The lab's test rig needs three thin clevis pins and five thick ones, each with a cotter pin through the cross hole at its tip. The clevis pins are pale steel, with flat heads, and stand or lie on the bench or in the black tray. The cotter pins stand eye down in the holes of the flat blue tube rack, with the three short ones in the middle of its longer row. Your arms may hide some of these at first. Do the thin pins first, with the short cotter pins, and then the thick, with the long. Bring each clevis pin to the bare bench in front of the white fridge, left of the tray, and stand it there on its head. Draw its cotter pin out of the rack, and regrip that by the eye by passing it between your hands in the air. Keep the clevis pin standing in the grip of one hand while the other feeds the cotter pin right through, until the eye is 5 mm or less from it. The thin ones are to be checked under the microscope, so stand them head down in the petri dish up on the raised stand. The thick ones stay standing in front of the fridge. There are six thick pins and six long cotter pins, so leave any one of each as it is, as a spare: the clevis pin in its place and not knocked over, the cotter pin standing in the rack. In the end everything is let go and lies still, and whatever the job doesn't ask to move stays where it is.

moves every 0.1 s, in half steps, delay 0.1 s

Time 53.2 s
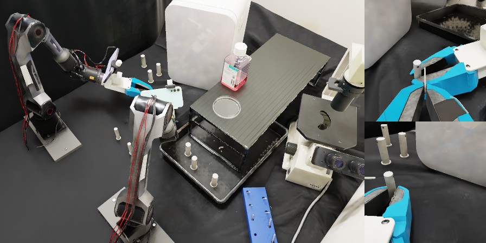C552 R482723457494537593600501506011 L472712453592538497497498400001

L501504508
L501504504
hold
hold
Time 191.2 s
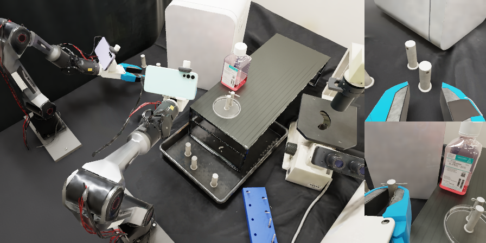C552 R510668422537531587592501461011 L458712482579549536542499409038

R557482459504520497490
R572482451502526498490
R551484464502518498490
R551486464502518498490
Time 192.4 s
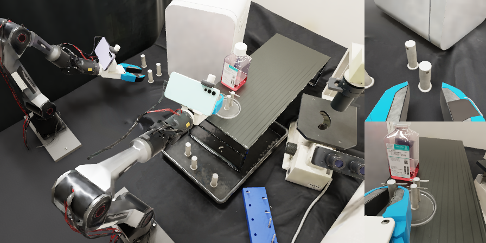C552 R532669407559532574578501438011 L458712482579549536542499409038

R523484491503508495490
R521488491504506497490
R521492491504506497490
R521494491504506497490
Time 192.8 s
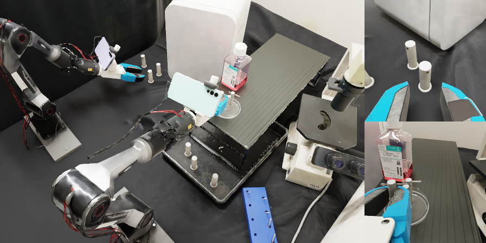C552 R535669405561532572576501435011 L458712482579549536542499409038

R517494493504506497490
R512490498
R508488501
R506488501
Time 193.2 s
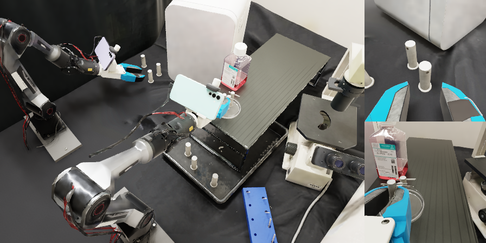C552 R536670404563531571575501433011 L458712482579549536542499409038

R505488503
R503488504
R503488504
R500490502
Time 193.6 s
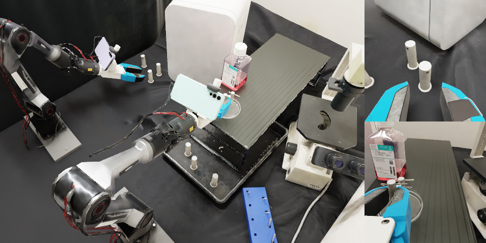C552 R537669404564531571574501433011 L458712482579549536542499409038

R500492502
R500492502
R500492502
R500494502
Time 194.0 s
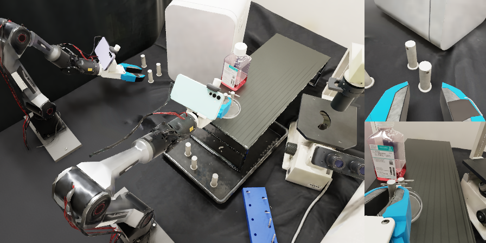C552 R537669404564531571574500433011 L458712482579549536542499409038

R500494502
R500496500
hold
hold
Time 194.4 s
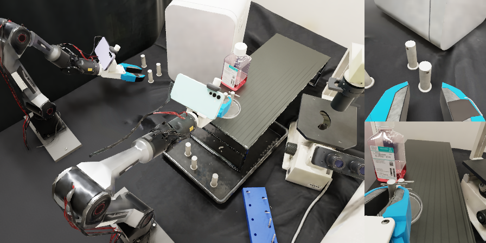C552 R537669404564530571574500433011 L458712482579549536542499409038

hold
R500512500 L509506505
R500522500 L518512510
R500532500 L526514512
R498540498 L528512514
R496540499 L526510512
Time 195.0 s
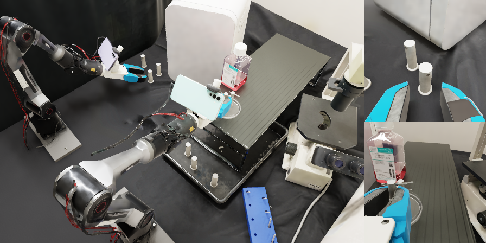C552 R537670404564528571574501433011 L462715484579550536542499409038

R498532498 L520508509
R498526498 L517506508
R498526498 L515504506
R496528499 L517504506
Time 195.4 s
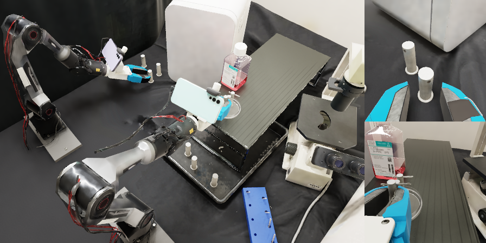C552 R538673405564529571574501433011 L464717485579550536542499409038

R496528499 L515504506
R495528497 L511502505
R495528497 L507498503
R495524497 L504496499
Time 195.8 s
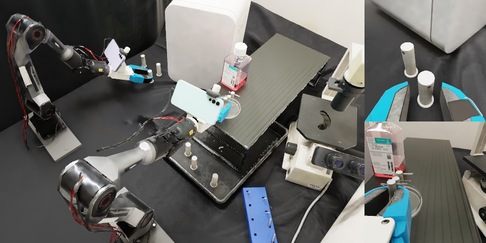C552 R538674405564528571574501433011 L466718486579550536542499409038

R498520498 L502496500
R498518498
R497516496
R495516497
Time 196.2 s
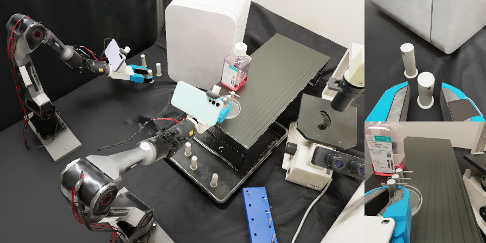C552 R537675405564529571574501433011 L467718486579550536542499409038

R495516497
R496514499
R500508498
R500506498
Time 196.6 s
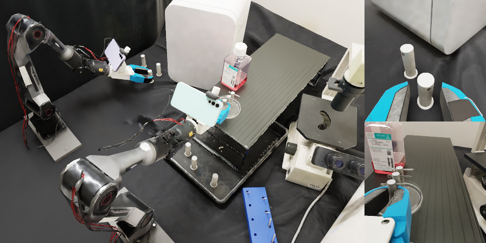C552 R537676404564529571574501433011 L467718486579549536542499409038

R500506498
R498506500
R498504500
R500504500
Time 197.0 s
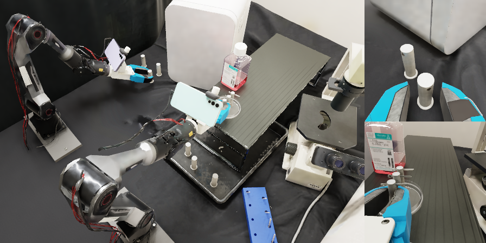C552 R537676404564529571574500433011 L467718486579549536542499409038

R500504498
R500504498
R500504500
R500504500
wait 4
R498502500498500500514
R500502500498500500513
R500502498498500500509
hold
R500496502
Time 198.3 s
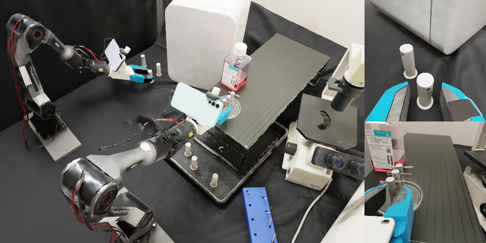C552 R537677404564530571574501433022 L467718486579549536542499409038

R498496502
R491490491
R485484482
R476480471
R471478466
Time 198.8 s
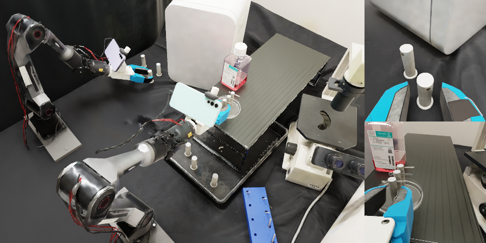C552 R535676402564530571574500433022 L467718486579549536542499409038

R471478466500500498500
R473478468
R483486464487496492500
R490494461474492488500
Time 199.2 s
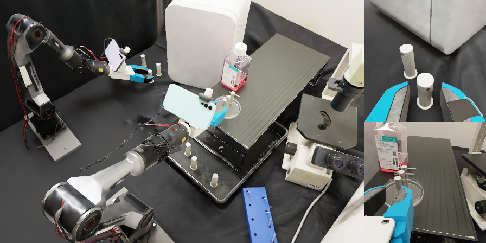C552 R531672397564530571575499434022 L467718486579549536542499409038

R499504462465488483500
R503502463463486479500
R507502467460484477500
R510502468458482478500
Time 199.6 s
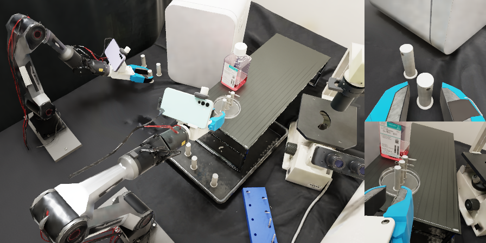C552 R531675391561540568579479442022 L467718486579549536542499409038

R510504470459480480500
R510504472459480482500
R508508475459480484500
R510514474458480486500
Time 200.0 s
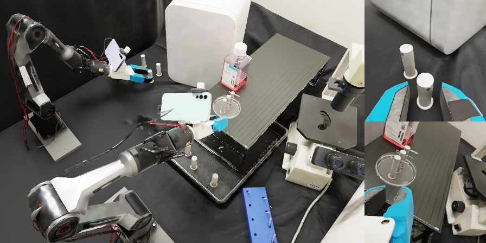C552 R532675386558549565581459459022 L467718486579549536542499409038

R514518468455480484500
R515520465455480484500
R517520463455480484500
R517520461455480484500
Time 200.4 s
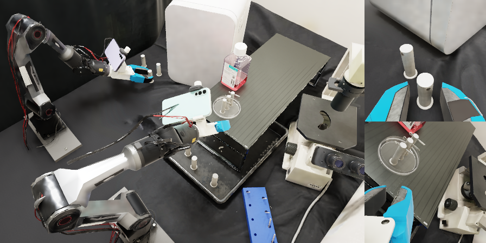C552 R534678380555560559581445480022 L467718486579549536542499409038

R518520459455478484500
R520522457455478484500
R522522454455478482500
R522524454455478482500
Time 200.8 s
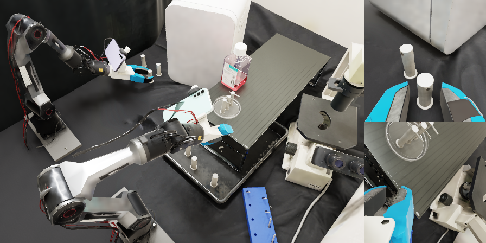C552 R537681374553568550577437504022 L467718486579549536542499409038

R525524450455478484500
R527524448455478484500
R526524446455476484500
R528524443455476484500
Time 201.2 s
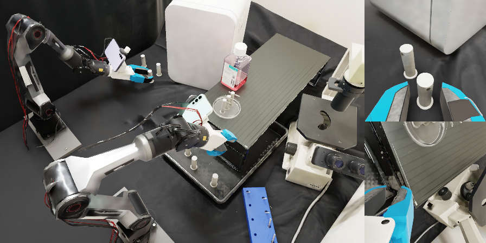C552 R540685366553575540570435529022 L467718486579549536542499409038

R530526439455476484500
R529526437455476484500
R531528437456474486500
R531532435456474488500
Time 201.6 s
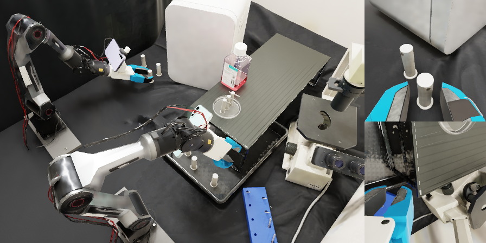C552 R545688358554578530559439552022 L467718486579549536542499409038

R529538433454474490500
R527544433452474491500
R527546437454474492500
R528544443461476494500
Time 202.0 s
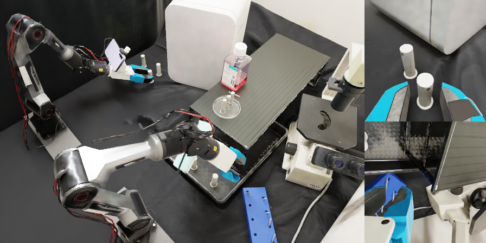C552 R549695348554582518548452573022 L467718486579549536542499409038

R525530460471482496500
R520526471479486497500
R517526475484490498500
R517526477486490498500
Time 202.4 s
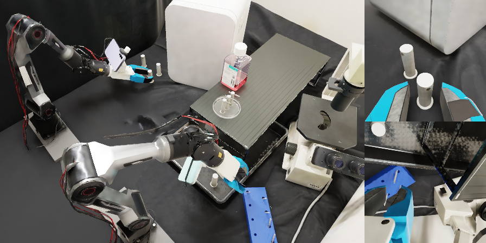C552 R552699343553584512541462583022 L467718486579549536542499409038

R513524480486490498500
R512520484490492497500
R510520488492496497500
R511520490494496499500
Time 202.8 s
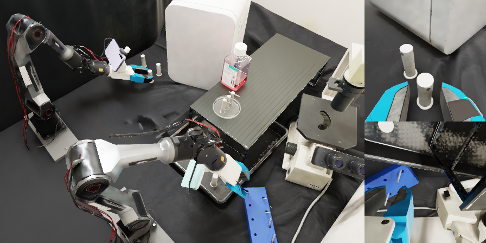C552 R553702341553584510537466586022 L467718486579549536542499409038

R509520493494498499500
R507518495
R505512495
R503506495
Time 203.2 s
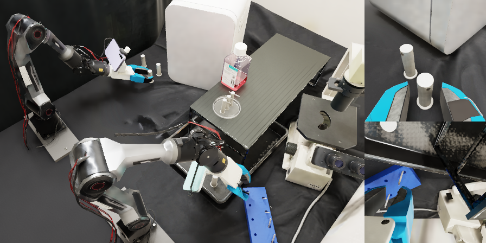C552 R554705340553584508537468587022 L467718486579549536542499409038

R504504497
R504504497
R502504498
hold
hold
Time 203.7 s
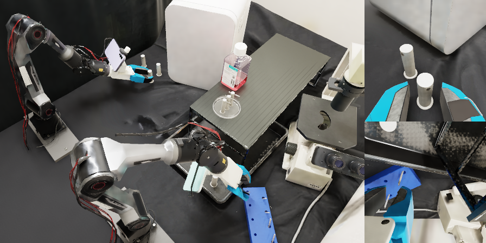C552 R554705340553584508536468587022 L467718486579549536542499409038

hold
hold
hold
hold
